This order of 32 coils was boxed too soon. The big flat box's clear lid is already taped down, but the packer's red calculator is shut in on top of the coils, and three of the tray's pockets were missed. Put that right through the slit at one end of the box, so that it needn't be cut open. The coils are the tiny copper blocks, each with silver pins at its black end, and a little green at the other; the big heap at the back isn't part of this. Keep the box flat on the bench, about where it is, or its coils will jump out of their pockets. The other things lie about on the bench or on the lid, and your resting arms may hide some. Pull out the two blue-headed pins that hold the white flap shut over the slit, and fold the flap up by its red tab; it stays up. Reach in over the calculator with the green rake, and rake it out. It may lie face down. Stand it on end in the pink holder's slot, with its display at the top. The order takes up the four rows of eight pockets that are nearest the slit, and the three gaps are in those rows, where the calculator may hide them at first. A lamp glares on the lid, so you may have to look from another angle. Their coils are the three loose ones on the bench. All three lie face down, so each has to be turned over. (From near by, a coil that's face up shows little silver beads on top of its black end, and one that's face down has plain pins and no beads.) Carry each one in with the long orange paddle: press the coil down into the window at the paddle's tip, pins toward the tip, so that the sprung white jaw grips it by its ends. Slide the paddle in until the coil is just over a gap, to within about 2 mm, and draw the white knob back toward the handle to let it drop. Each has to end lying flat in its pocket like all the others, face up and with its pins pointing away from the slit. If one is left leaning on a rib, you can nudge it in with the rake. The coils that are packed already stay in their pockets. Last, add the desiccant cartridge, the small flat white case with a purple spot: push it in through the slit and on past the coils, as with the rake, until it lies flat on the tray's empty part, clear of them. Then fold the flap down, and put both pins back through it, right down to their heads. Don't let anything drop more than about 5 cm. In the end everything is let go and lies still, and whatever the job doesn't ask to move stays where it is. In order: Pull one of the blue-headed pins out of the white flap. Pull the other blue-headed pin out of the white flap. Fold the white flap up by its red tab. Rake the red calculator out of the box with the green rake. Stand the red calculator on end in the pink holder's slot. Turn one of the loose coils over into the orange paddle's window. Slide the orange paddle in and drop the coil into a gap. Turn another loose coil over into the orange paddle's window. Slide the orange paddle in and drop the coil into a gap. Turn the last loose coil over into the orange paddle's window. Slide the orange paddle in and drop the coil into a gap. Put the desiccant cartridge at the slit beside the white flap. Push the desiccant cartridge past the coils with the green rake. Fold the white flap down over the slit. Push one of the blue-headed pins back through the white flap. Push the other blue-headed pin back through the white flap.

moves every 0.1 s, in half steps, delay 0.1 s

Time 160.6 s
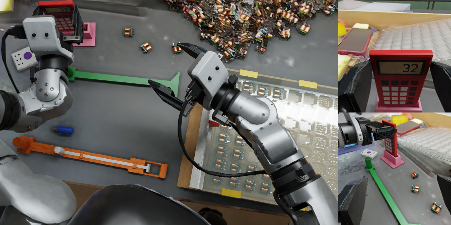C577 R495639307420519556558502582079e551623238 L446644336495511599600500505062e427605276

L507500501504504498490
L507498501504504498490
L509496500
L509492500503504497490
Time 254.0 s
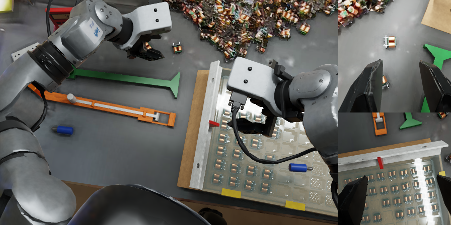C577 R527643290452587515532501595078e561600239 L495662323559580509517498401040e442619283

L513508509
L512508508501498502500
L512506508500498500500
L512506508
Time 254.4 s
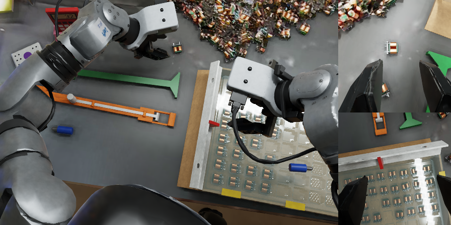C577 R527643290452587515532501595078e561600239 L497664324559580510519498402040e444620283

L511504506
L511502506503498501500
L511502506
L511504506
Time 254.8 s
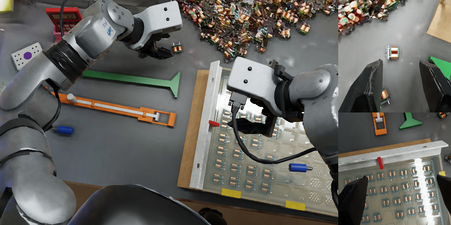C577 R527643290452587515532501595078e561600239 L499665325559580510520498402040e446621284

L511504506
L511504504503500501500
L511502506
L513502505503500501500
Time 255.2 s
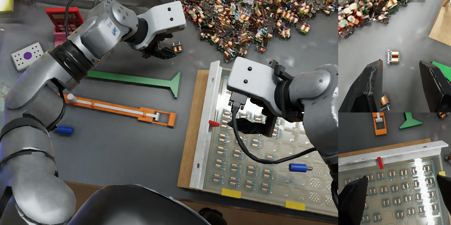C577 R527643290452587515532501595078e561600239 L501666326559580511521498402040e448621284

L511502506503498501500
L511502506
L509502505
L506500504
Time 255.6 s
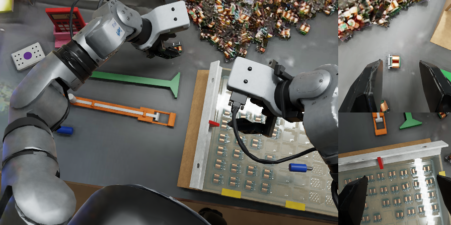C577 R527643290452587515532501595078e561600239 L502666326559580512523498403040e449622284

L503500501
L504498500
L504498500
L504498500
L504498500
L504498500
L504498500
L504498500
L504498500
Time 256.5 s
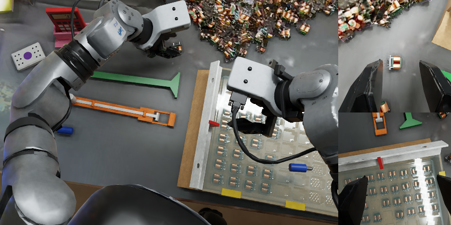C577 R527643290452587515532501595078e561600239 L503667327559580512523498403040e450622284

L504498500
hold
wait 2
L502506504
L501512506500502500500
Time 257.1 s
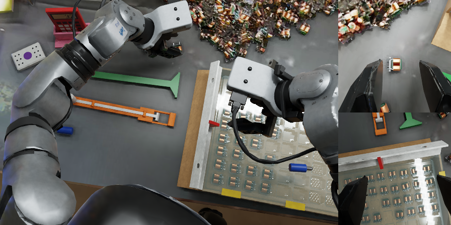C577 R527643290452587515532501595078e561600239 L503666327559580512522499402040e450622285

L501516508499504498500
L501516508
L501514506
L501514506501504502500
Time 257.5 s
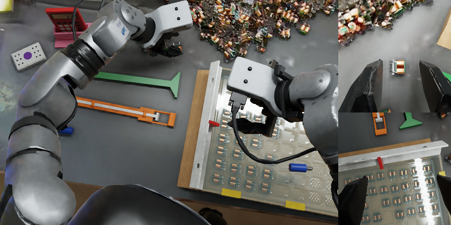C577 R527643290452587515532501595078e561600239 L504669328560579512521499402040e452622285

L500512504
L499508503
L498508501
L500510500
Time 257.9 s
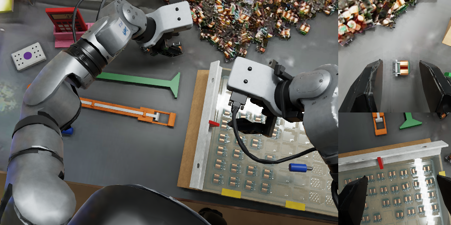C577 R527643290452587515532501595078e561600239 L504671329559580511520499402040e454622285

L500512500
L500512500
L500510500
L500510500
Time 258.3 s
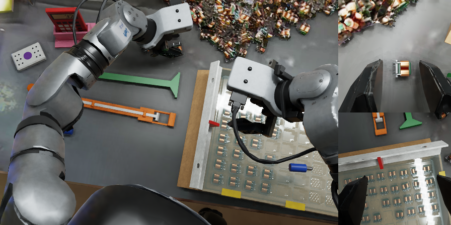C577 R527643290452587515532501595078e561600239 L504672329559580511519499402040e455623285

L499512498
L499512498
L499512498
L497514499
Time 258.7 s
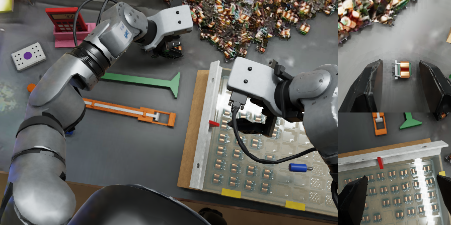C577 R527643290452587515532501595078e561600239 L504674329560580511519499402040e456623285

L497510499500500500474
L497506499500500500474
L499502498500500500486
L497504497498500501494
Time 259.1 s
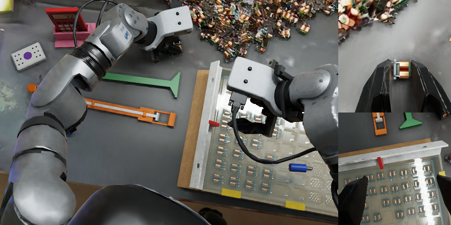C577 R527643290452587515532501595078e561600239 L504675329560579511519499402021e456624285

L497504497498500501494
L497504497498500501494
L497504497498500501504
L497504497
L497504499
L499502498
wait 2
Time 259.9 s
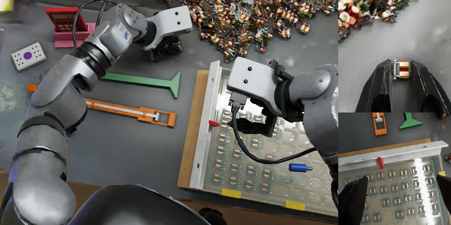C577 R527643290452587515532501595078e561600239 L504675329560580511520499402021e456624285

hold
hold
R499496498504498505461 L501490497
R497492499510498508461 L500478496
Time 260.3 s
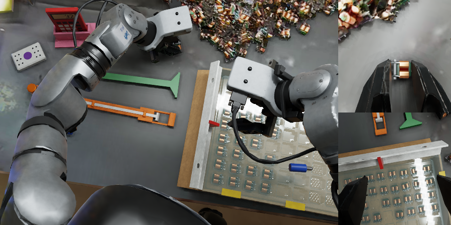C577 R527643290452587515532501595072e561600239 L504675329559580511520499402021e456623285

R496488500515496513475 L500468496
R488486499517494514494 L502464495498500496500
R488486499515494513500 L503470497
R488486499515494513500 L505470491493500490500
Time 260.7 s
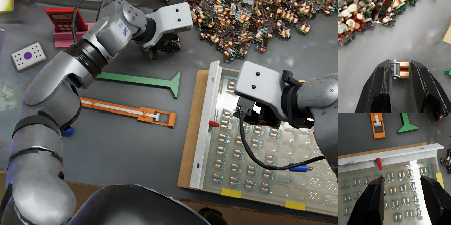C577 R527642289447582521532496595040e563602236 L503670329559580511519500402021e453622285

R488484499516494515500 L507470486488498483500
R488482499519494518500 L509466481486498480500
R488480499519494518500 L508470479485498481500
R488480499521494517500 L508470479484498479500
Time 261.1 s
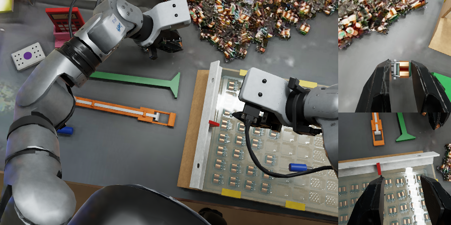C577 R526640289440576527531491595040e565604232 L504665326564576507519493402021e451622285

R488480499521494517500 L506470480486498478500
R488480499521494517500 L505470478486498478500
R488480499519492518500 L506466480486498478500
R488480499519494518500 L508466479484498479500
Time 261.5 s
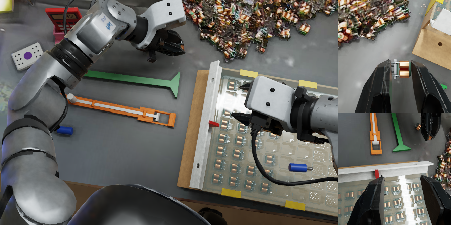C577 R525638289433566533530483594040e566607228 L505661323572569501518482403021e448622284

R491480500519494518500 L506466480485498481500
R491480500519496518500 L506468480486498480500
R493480499519496518500 L506468480486498478500
R493480499519496518500 L506466480486498478500
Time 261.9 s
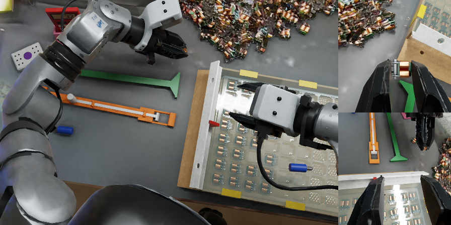C577 R524636289426556538529476593040e566610225 L507656319579561496517472405021e446622283

R493480499519494518500 L504464480484498479500
R493480499519494518500 L503464479484498479500
R490480498519494518500 L504466480486498478500
R489480496519494518500 L504466480486498478500
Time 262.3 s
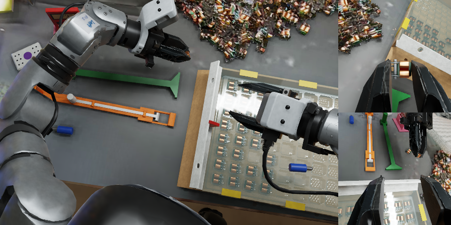C577 R524634289421545541529469590040e565613223 L508651315586551492514462408021e444623281

R489480496520494520500 L504464480486498478500
R490480498520494520500 L504464480486498478500
R490480498519494518500 L502466481486498480500
R491480495519494518500 L502466481486496480500
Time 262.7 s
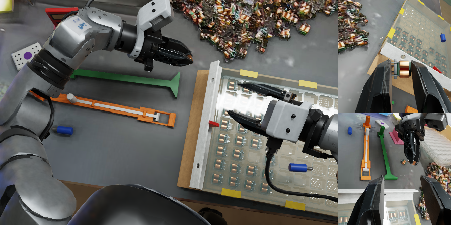C577 R523631289416533544530462587040e564617221 L509647311591540488509454412021e442625280

R491480495517494519500e486530498 L504466480484498479500
R491480495518494520500 L504464480484498479500
R494480496519496518500 L504464480484498479500e500520485
R496484495520496515500 L503464479486498478500e501522482
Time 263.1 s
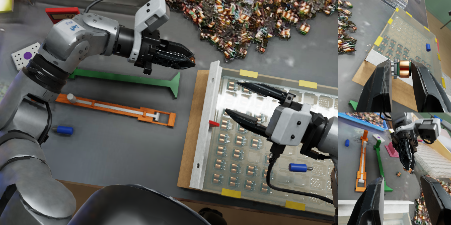C577 R522628289412519544533456584040e562621221 L509642308595529486505445416021e441626278

R493484494518494516500 L502464481486498478500
R492486493518494516500 L501466482486498480500
R492484493516494517500 L502466479485498481500
R492482493517494519500 L501466478485498481500
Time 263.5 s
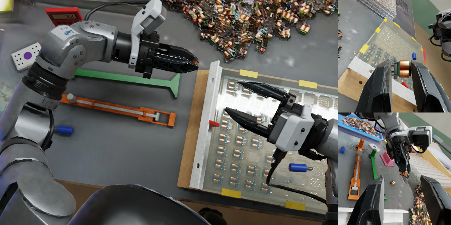C577 R521626288410508544535450579040e559624222 L511637304597518485499438421021e441630275

R493482494518494520500 L501466478484498479500
R495484494520494520500 L503466479486498478500
R495484494519494518500 L502466479486498478500
R494484492519496518500 L502466479484498479500
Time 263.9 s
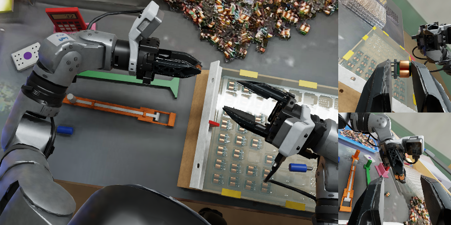C577 R520624288409494541538445575040e556627224 L511631301599505485493432427021e441633273

R494484492517494519500 L501466478484500479500
R492484493517494519500 L501468478485500481500
R495486494516494517500 L499470478485500481500
R493486494514496511500 L499478483490500487500
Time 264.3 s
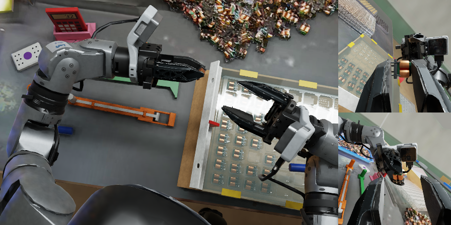C577 R520622287410482538542442570040e553630226 L512626297599493486486428432021e442636270

R495488494511496510500 L498480486490500487500
R492488493512494512500 L500480485490500487500
R491486495513494514500 L499480483489500485500
R491486495514494511500 L499480483489500485500
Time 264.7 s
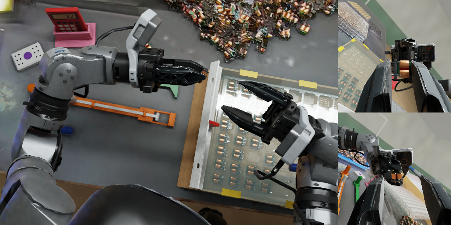C577 R520620287410474536544440566040e550631229 L513623295598486487481426436021e443638268

R493488494511496510500 L498482486490500487500
R493490494511496510500 L498482486491500489500
R493492494509494509500e499494512 L499486487491500491500
R491494495506496504500e506492508 L499488487491500491500
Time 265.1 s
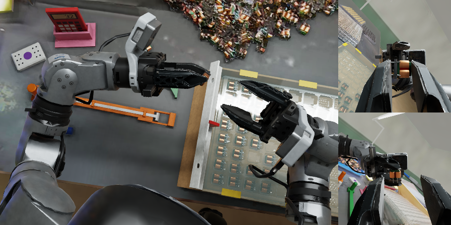C577 R520618287412466533547438563040e548632231 L513620293597479489476424439021e444639266

R491500495 L499490487491500491500
R489502496 L497488488491502491500
R491498495 L498488490492502493500
R491500495 L498490490492500493500
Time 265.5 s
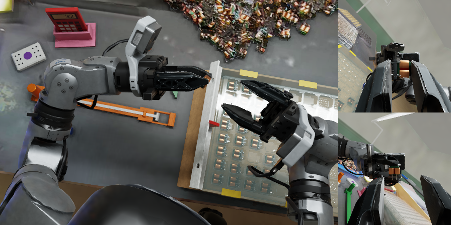C577 R520618287412465533548437561040e549631231 L513618292596475489473423441021e445641264

R489498496499494503500 L499490487492500493500
R491498495 L499490487491500491500
R489500496 L499488489493502490500
R489500496e508492503 L498488490492502493500
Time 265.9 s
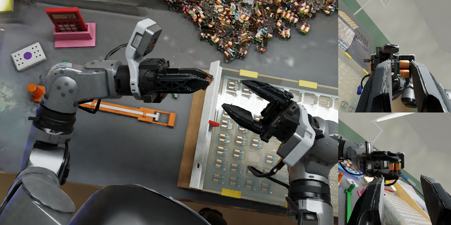C577 R520618287412465533548438562040e549630232 L514616290595471491471423444021e446642263

R489500496e510490502 L498490490492500493500
R489500496 L499490487491500491500
R491500495 L499492489492500493500
R492498497 L497494493495502494500
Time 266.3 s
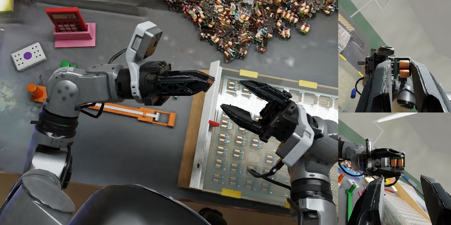C577 R519618287412465532547438562040e550629232 L514615289594467492468422446021e447643261

R494498496 L498496495e508506494
R491498495 L498498495e508506494
R491498495 L498502496
R491498495 L499504498
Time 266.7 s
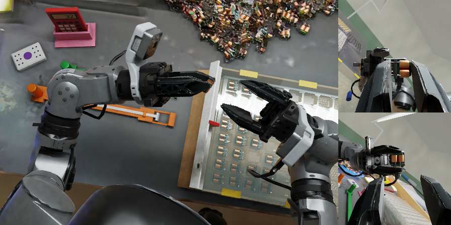C577 R520618287412465532548438562040e550629232 L514614289593465492466423447021e448643261

R491500495
R491500495
R491500495
R491500495
